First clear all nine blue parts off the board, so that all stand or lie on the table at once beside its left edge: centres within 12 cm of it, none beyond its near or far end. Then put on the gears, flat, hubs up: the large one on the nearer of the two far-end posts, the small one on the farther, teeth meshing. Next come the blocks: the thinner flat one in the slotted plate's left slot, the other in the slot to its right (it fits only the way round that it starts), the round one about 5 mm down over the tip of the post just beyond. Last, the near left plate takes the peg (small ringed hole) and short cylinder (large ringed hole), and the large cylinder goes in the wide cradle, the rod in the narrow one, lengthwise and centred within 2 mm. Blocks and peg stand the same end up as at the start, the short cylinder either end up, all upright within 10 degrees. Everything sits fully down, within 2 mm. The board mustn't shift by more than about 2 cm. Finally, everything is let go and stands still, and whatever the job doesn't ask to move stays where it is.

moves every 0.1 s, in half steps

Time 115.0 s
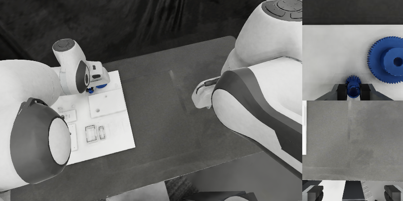C564 R549623308502600497596499530078e583535200 L429693356501600499597500526017e441571263

L499500502504500499494
L499500502504500499493
L499500502504500499494
L500500500503500499494
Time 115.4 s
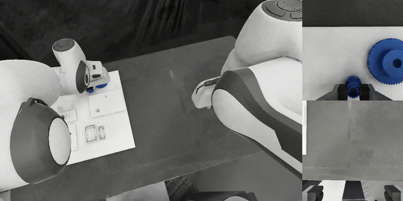C564 R549623308502600497596499530078e583535200 L429693356501600500597499526014e441571263

L501500498502500501495
L501502496500500500495
L500484494500500500506
L499466491
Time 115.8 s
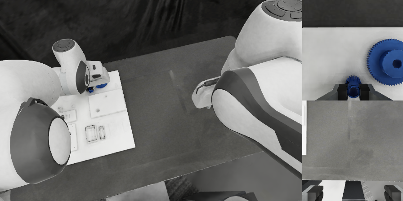C564 R549623308502600497596499530078e583535200 L429693356501600501597499526014e441571263

L477440482
L454418472
L430422458
L415434446
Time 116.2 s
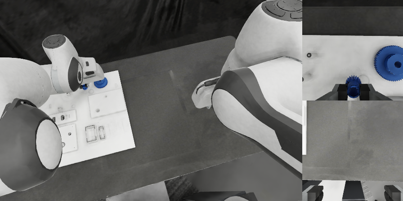C564 R549623308502600497596499530078e583535200 L422686356500600503596500528014e439566260

L411450439494504498500
L441468449492506497500
L445478450493506496500
L447484451495506496500
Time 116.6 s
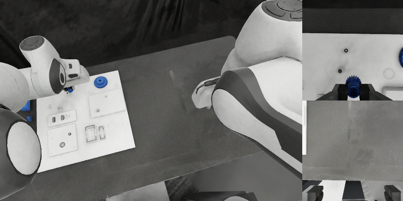C564 R549623308502600497596499530078e583535200 L410682350499600503596500528014e434563256

L436486447495506496500
L449486456495504496500
L443484456497504497500
L441484457497504497500
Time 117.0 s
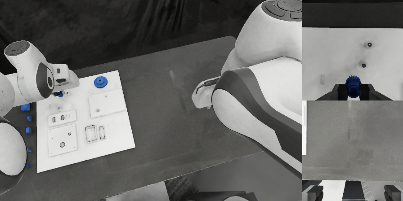C564 R549623308502600497596499530078e583535200 L400682345499600501596501528014e431562254

L432484452497506495500
L448484461499504496500
L444484460499504496500
L440484459499504496500
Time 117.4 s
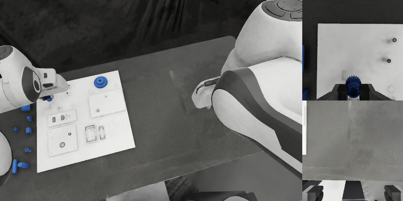C564 R549623308502600497596499530078e583535200 L389682340499600501596501527014e427561252

L432486456499504496500
L449486464499504496500
L446488461499504496500
L444488460499504496500
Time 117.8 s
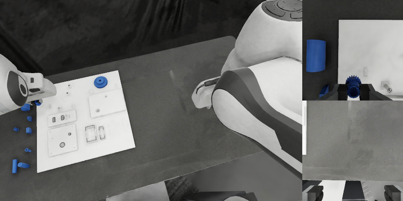C564 R549623308502600497596499530078e583535200 L379682335499600501596501527014e423561250

L434490457499504496500
L450490466499504496500
L444494466499504496500
L439500467499504496500
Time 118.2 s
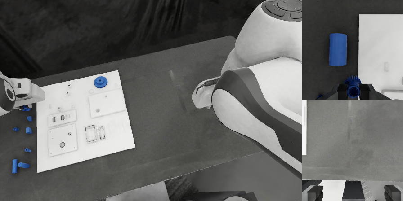C564 R549623308502600497596499530078e583535200 L369682329499600501596501527014e419561248

L432504465499504496500
L429516468500504494500
L435524474500504494500
L446530484502504494500
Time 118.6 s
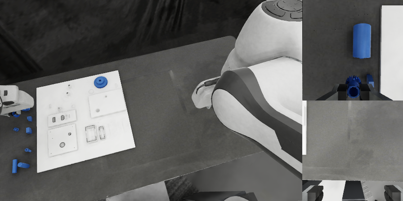C564 R549623308502600497596499530078e583535200 L359684322499600500596501527014e415562246

L461526496501504496500
L473528504501504496500
L482526509
L484526509503504497500
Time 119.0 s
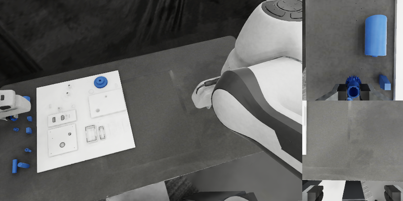C564 R549623308502600497596499530078e583535200 L356688321500600500596500527014e412565246

L484524509
L485522508
L487514508
L490514511
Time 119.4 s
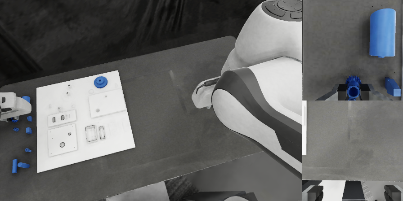C564 R549623308502600497596499530078e583535200 L354691320500600500596500527014e411567247

L492514512
L492514512
L492512510
L492508510
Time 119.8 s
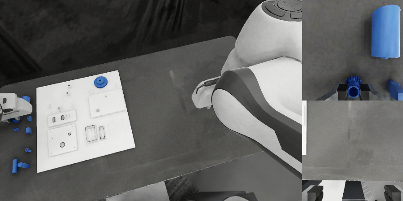C564 R549623308502600497596499530078e583535200 L354693320500600500596500527014e411568247

L492504510
L494500511
L494500511
L495500509
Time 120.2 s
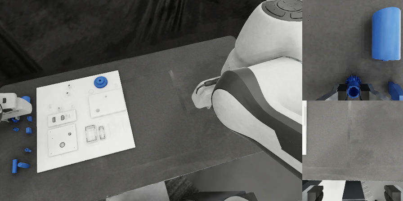C564 R549623308502600497596499530078e583535200 L354693321500600501596500526014e410569248

L496500505
hold
hold
hold
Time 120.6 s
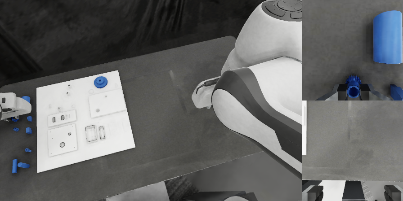C564 R549623308502600497596499530078e583535200 L353693322500600502597499526014e410570248

L503498499
L503498497
hold
hold
hold
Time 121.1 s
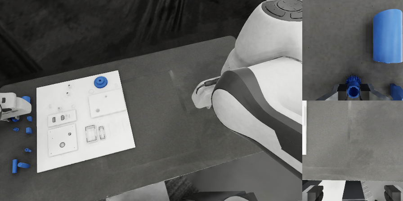C564 R549623308502600497596499530078e583535200 L353693321501600501597499526014e410570248

hold
L500502500
L500506500
L500508500
L500512500
L500514500
L500514500
L500510500
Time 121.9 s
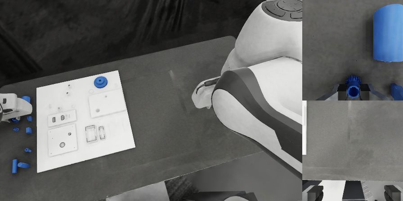C564 R549623308502600497596499530078e583535200 L354695321501600500597499526014e410570248

L499506502
L499504502500500500514
L497504503499500502514
L497504501499500502511
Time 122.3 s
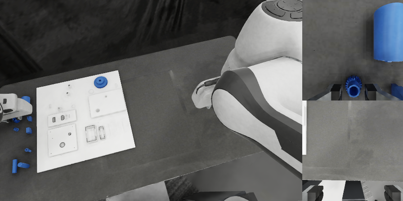C564 R549623308502600497596499530078e583535200 L354695321501600500597499526028e410570248

L499504502
hold
hold
L500482500
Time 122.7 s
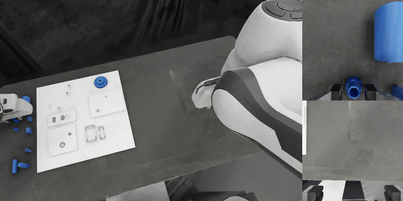C564 R549623308502600497596499530078e583535200 L354695321501600500597498526028e410570248

L501462498
L520436509
L541414516
L569420527
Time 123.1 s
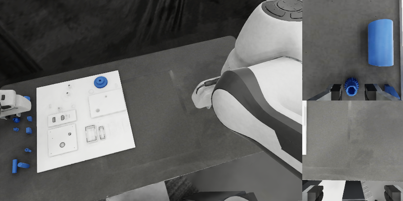C564 R549623308502600497596499530078e583535200 L355689324501600501597499524028e412568248

L589434532
L602456530
L580474512
L577486509
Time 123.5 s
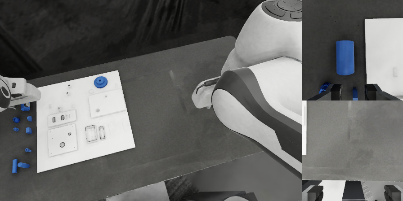C564 R549623308502600497596499530078e583535200 L367684332501600501597499523028e418565250

L577488511
L583488515
L570486511
L574484512498496499518
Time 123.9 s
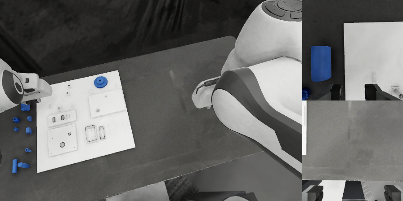C564 R549623308502600497596499530078e583535200 L377684337501600501597498524031e421564252

L577484515497496501518
L584484520497496501511
L568484510
L571486513
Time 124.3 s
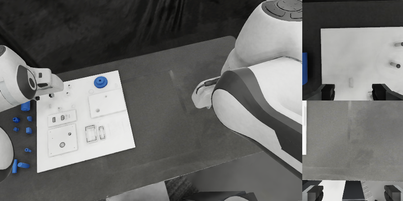C564 R549623308502600497596499530078e583535200 L387684342502600501597498524046e426564254

L573486516
L581486523
L564486515
L567484520
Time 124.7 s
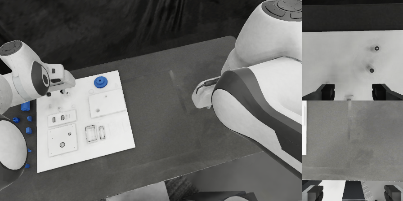C564 R549623308502600497596499530078e583535200 L398684347502600501597498524046e430564256

L568486525
L574486531
L558488523
L563492527
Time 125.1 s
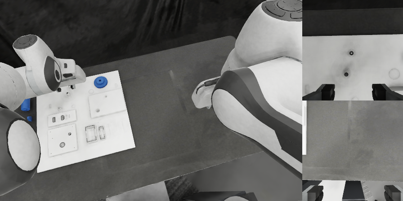C564 R549623308502600497596499530078e583535200 L409682352502600501597498524046e434564257

L564496530
L572498537
L558500530
L561502533
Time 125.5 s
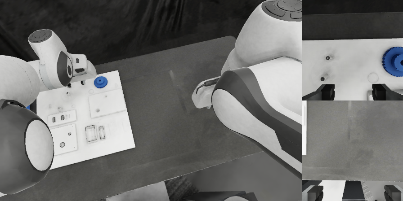C564 R549623308502600497596499530078e583535200 L419682357502600501597498524046e438566259

L564502536
L571502541
L574506544
L568510542
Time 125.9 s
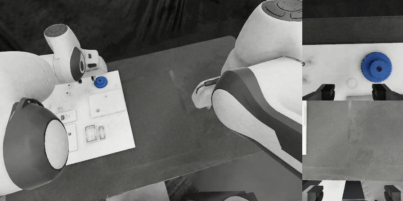C564 R549623308502600497596499530078e583535200 L430682362502600501597498524046e442568262

L556512535
L539512528
L525514521
L518516516
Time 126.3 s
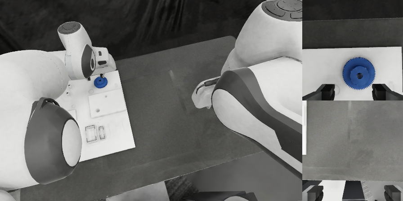C564 R549623308502600497596499530078e583535200 L437684366502600501597498524046e445572264

L513516513
L513516511
L513514511
L510508508
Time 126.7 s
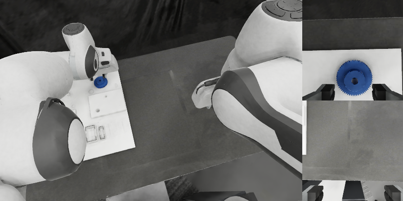C564 R549623308502600497596499530078e583535200 L439687367502600501597498524046e446574265

L506510506
L503512503
L501512503
L499508502
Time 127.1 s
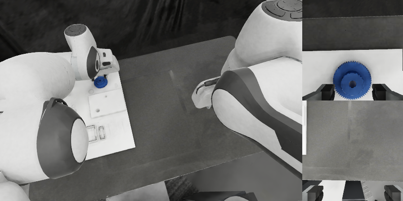C564 R549623308502600497596499530078e583535200 L439689368502600500597498524046e446576266

L499504502
hold
hold
hold
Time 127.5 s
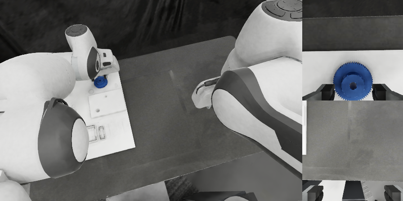C564 R549623308502600497596499530078e583535200 L439689368501600500597499525046e446576266

hold
hold
hold
hold
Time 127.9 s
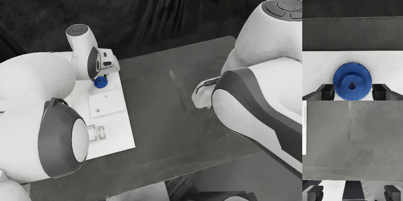C564 R549623308502600497596499530078e583535200 L439689368501600500597499525046e446576266

L500508500
L497514501
L499520502
L499524502
L499524502
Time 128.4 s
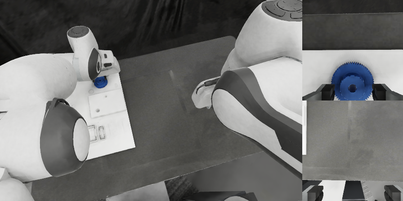C564 R549623308502600497596499530078e583535200 L439691368501600499597500525046e446578267

L499520504
L499514504
L498506506
L499500504
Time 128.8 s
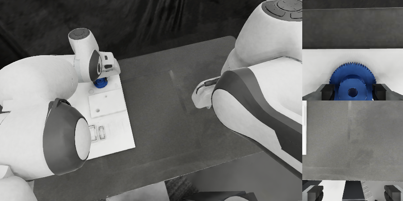C564 R549623308502600497596499530078e583535200 L439693367501600498597500525046e446579268

hold
L499498502504500499495
L499498502504500499495
L499498502504500499491
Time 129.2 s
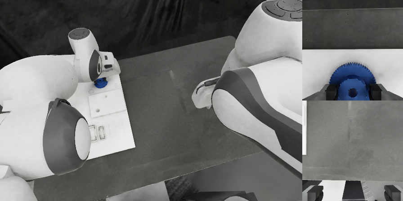C564 R549623308502600497596499530078e583535200 L439693367501600499597500525038e446579268

L499498502504500499491
L499498502504500499495
L499498502504500499491
L498500499504500499495
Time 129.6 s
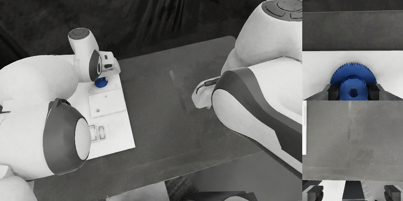C564 R549623308502600497596499530078e583535200 L439693368501600500597499525033e446579268

L499500497502500501495
L499482491500500500495
L498462487500500500506
L479438470
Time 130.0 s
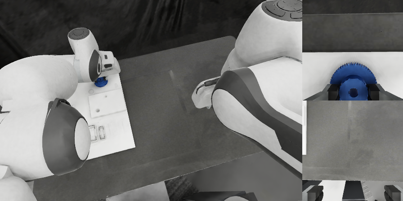C564 R549623308502600497596499530078e583535200 L439692368501600501597499525033e446578267

L459416453
L438424433
L428438419
L424456411
